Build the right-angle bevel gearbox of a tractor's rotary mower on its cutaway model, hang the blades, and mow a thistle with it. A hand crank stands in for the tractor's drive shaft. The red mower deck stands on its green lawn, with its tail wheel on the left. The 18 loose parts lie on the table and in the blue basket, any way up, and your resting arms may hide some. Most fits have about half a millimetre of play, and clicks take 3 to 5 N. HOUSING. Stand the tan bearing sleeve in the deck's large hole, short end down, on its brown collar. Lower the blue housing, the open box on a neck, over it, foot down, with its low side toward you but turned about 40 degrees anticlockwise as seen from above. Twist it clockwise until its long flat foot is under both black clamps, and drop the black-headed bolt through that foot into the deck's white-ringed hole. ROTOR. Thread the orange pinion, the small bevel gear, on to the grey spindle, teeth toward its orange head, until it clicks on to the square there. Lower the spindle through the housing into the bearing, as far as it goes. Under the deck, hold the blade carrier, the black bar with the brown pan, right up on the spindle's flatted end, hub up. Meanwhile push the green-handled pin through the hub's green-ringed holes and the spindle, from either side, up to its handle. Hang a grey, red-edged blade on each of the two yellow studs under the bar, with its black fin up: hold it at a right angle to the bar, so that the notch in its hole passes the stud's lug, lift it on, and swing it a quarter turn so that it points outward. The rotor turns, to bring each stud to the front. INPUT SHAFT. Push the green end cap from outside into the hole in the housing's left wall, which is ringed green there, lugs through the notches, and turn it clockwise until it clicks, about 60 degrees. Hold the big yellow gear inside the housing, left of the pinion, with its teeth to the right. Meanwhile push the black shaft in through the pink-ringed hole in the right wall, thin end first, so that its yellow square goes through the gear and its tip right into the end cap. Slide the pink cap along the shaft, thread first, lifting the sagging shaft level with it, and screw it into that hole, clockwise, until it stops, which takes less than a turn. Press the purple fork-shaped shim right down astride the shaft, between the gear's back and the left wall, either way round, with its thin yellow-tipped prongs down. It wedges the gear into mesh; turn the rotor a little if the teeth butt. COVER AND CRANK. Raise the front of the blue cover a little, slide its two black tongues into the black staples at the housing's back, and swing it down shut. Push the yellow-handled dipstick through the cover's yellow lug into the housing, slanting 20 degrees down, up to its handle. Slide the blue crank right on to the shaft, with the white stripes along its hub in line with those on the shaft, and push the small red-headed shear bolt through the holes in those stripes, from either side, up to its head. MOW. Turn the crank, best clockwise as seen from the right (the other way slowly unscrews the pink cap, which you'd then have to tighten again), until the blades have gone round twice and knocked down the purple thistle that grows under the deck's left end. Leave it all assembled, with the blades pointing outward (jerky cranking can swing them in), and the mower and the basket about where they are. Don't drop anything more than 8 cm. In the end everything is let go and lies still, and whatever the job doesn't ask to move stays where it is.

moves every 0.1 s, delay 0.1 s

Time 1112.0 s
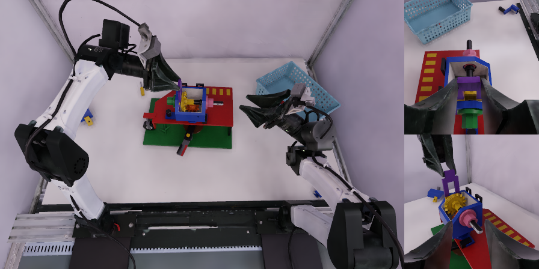C562 R531632346418471550552501586039 L483632361598521494494501400025

L497495501
L497494501
L497495500
L498495500
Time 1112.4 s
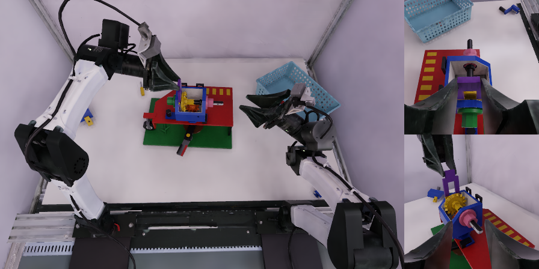C562 R531632346418471550552501586039 L483632361598521495495500400025

L498495500
L498495500
L498495500
L499495499
L499495499
L500495498
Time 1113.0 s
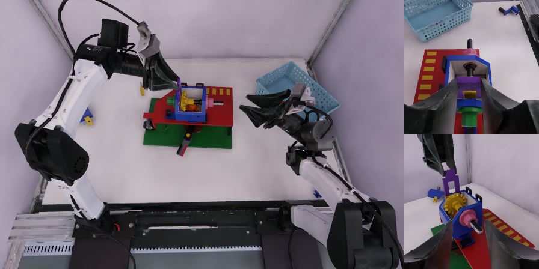C562 R531632346418471550552501586039 L483632362598521495495499400025

L500495498
L500496498
L500497498
L500497498
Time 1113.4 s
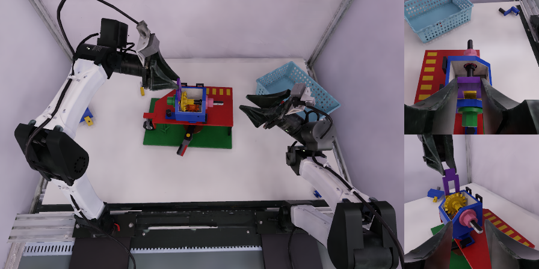C562 R531632346418471550552501586039 L482631362598520495495499400025

L500498498
L500498498
L500498498
L501498498
L501498499
L500498499
L501498499
L502500497502502499490
L504503496504503499490
L505504495505503499490
L505507495505503499490
L506510495505503499490
L506510495504503499490
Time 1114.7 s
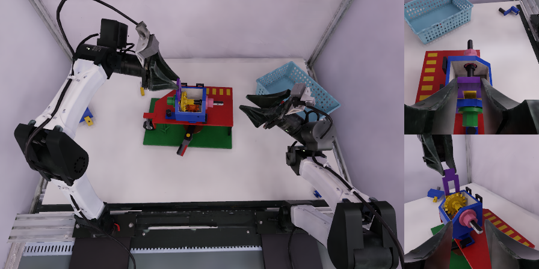C562 R531632346418471550552501586039 L482632361598520494494501400025

L506510495504502499490
L506510496504502499490
L506510496504502499490
L506509496503502499490
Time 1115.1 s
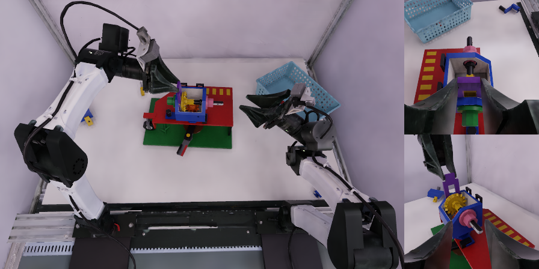C562 R531632346418471550552501586039 L482635361598520494494502400025

L505510496503502499490
L505509496503502499490
L505509497
L505509497502502499490
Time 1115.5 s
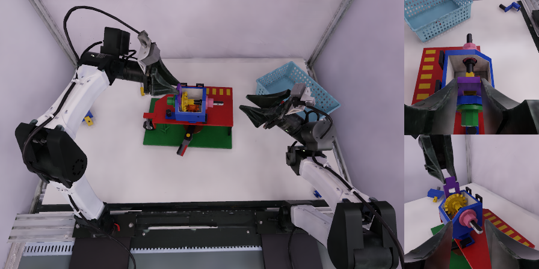C562 R531632346418471550552501586039 L483638361598519494494502400026

L504509496
L504510496
L504511497501501500490
L504510497
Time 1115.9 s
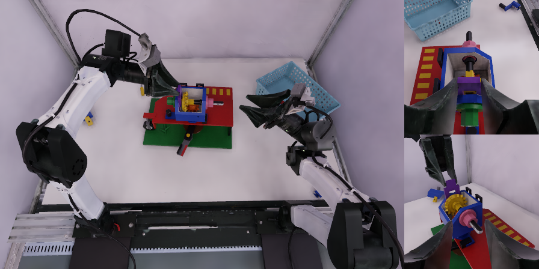C562 R531632346418471550552501586039 L483639361598519494493502400026

L504513497
L503516497
L503517498
L504520498499500501490
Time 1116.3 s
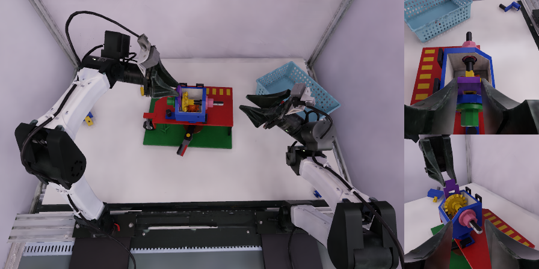C562 R531632346418471550552501586039 L482639361598518494493503400026

L504523499
L504524499
L504527499498500503490
L504530499497500504490
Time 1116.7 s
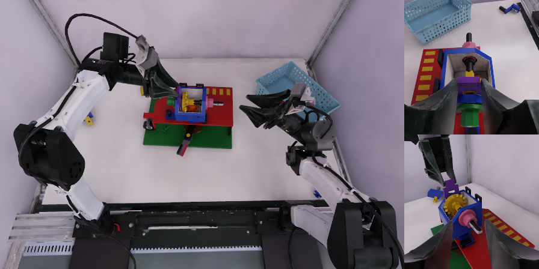C562 R531632346418471550552501586039 L482639361599516494493504400025

L504531500497500504490
L504531500497499504490
L504531500497499504490
L504534500496499505490
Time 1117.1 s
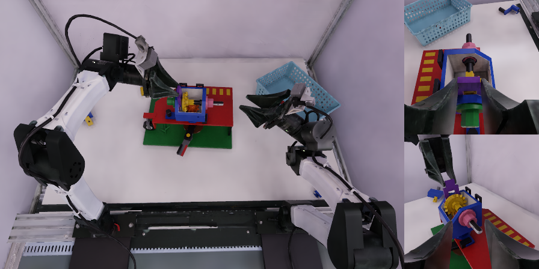C562 R531632346418471550552501586039 L482639361599515493493504400025

L504537501495498507490
L503540502495497508490
L503543503494497509490
L502543503494497509490
L502546504494496510490
L502549505493495510490
L502552505492495511490
L501554505492495512490
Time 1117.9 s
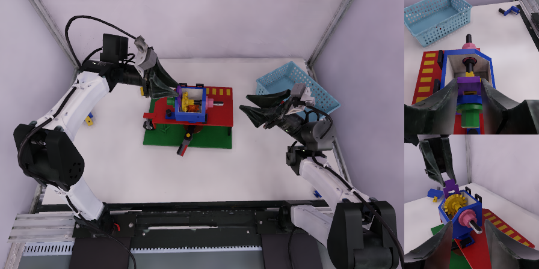C562 R531632346418471550552501586039 L482639361599514493492505400025

L500500500500500500490
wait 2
L501503500
L502500501499500502490
L503498502499500503490
L503496503498500505490
L504494503498500505490
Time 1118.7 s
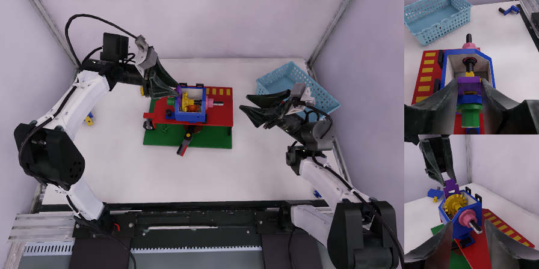C562 R531632346418471550552501586039 L482638361599515493493503400025

L503499503498500504490
L504507502498500503490
L504515503498500503490
L504516504497500503490
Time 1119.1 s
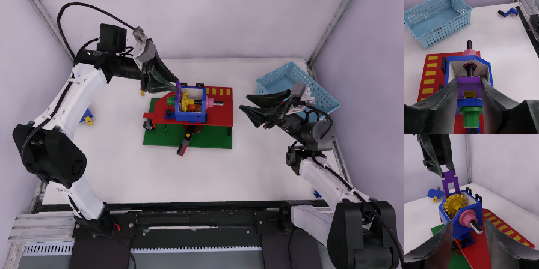C562 R531632346418471550552501586039 L482633361598516493492504400025

L504516504497500503490
L504516504497499503490
L504515503498499503490
L503511503
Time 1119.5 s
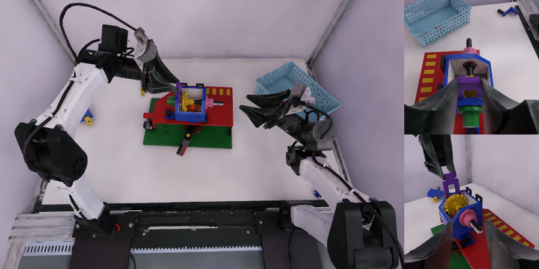C562 R531632346418471550552501586039 L482635361598517493492502400025

L501509503
L501508503
L501506502
L500503502
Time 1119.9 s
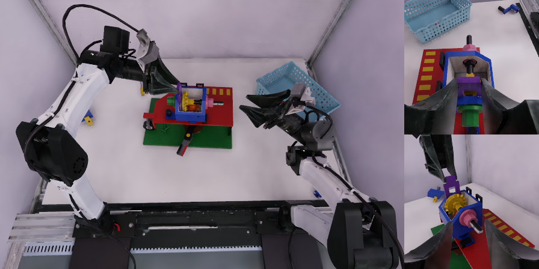C562 R531632346418471550552501586039 L482637362598519493493501400025

hold
L500498501
L500497501
L500498501
L500498501
L501498501
L501498501
L500498501
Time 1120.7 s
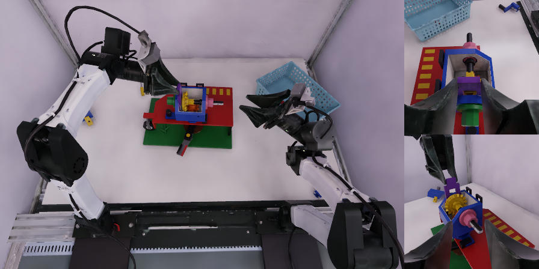C562 R531632346418471550552501586039 L482638362598519494494501400025

L500498501
L500498501
L501498500
L501500499503502498490
L501502498504503496490
L501506498504503496490
L501507498504503497490
L501503498504502497490
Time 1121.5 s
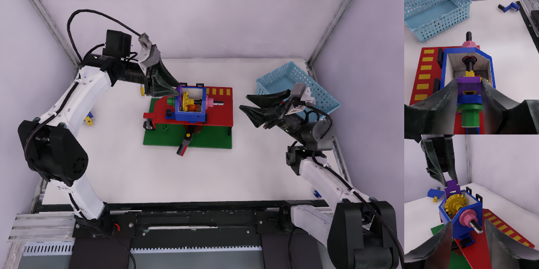C562 R531632346418471550552501586039 L483640362598518493492503400025

L500502497
L500505496500501499490
L500503497
L500504497
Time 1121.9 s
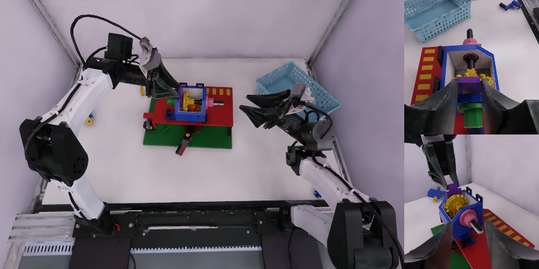C562 R531632346418471550552501586039 L483642362598517493492504400025

L499507498
L499508498500500500490
L499510498
L500512499
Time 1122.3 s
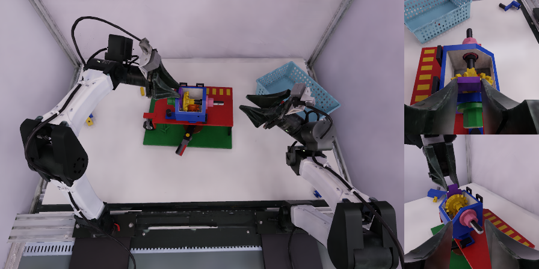C562 R531632346418471550552501586039 L483643362598516492491504400025

L499513499
L499510499
L498508500499498502490
L498508500499498503490
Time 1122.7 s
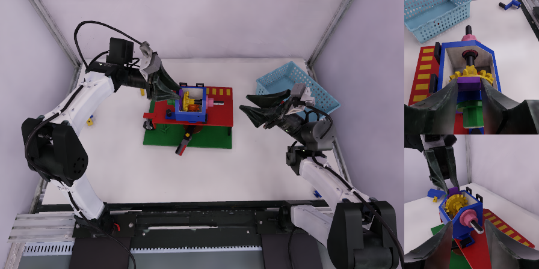C562 R531632346418471550552501586039 L483645362598516492491504401025

L498510501498497504490
L498512502497497505490
L497515502497496505490
L497515503497496506490
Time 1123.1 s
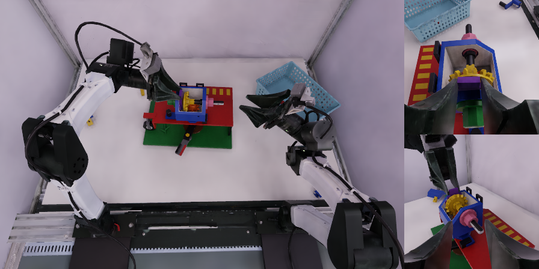C562 R531632346418471550552501586039 L483646362598516492491504400025

L497517503496496506490
L497519503496496506490
L496521504495496507490
L496524505495495508490
L495526505494495508490
L495529505494494509490
L494531506493494510490
L494534507493493511490
L494537507492493511490
L494539508492493512490
L493542508491492513490
L492544509491492513490
L492547509491491514490
L491550509490491515490
L491552510490491516490
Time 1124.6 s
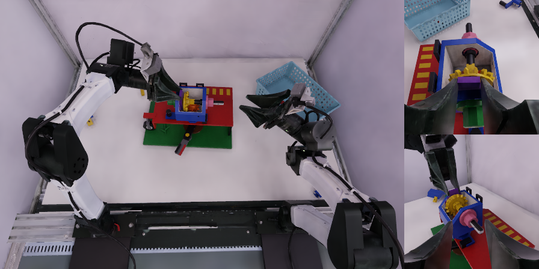C562 R531632346418471550552501586039 L483646362598516492491504400025

L491555510489490516490
L490558510489490517490
L489561511488489518490
L500500500500500500490
hold
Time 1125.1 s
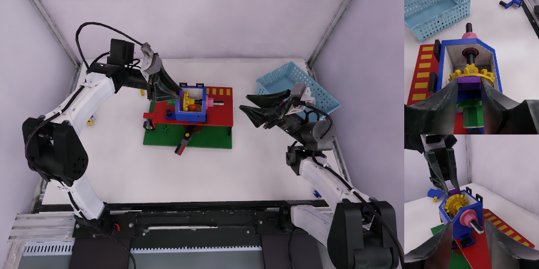C562 R531632346418471550552501586039 L483646362598516492492504400025

hold
L499503501
L499503501500499501514
L500503501500499501509
L500503501500499501508
L500502497497500500500
L499502495496501500500
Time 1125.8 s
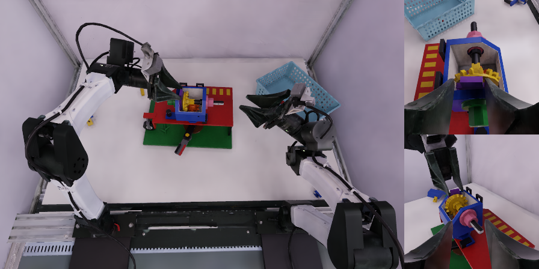C562 R531632346418471550552501586039 L483646364598517494493507401035

L499502496496501500500
L493494496496501500500
L487487498497501500500
L488487498497500500500
